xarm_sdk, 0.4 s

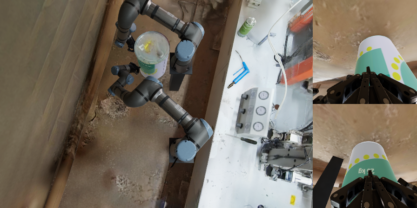R -336 415 -391, 54 37 -75, -57 82 0, 0. L -357 557 -386, 43 -49 -76, 74 68 -2, 0. Camera -165 -284 1435, 0 20 -98, 100 2 0
right.set_servo_cartesian([-336.0, 414.6, -391.2, 180.0, 41.3, -145.4])
right.set_gripper_position(2)
left.set_servo_cartesian([-357.4, 557.2, -385.6, -178.7, 40.6, 133.4])
left.set_gripper_position(0)

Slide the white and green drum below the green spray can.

right.set_servo_cartesian([-311.9, 420.3, -383.7, 181.0, 41.5, -147.1])
right.set_gripper_position(0)
left.set_servo_cartesian([-334.4, 561.6, -380.1, -178.9, 40.9, 133.2])
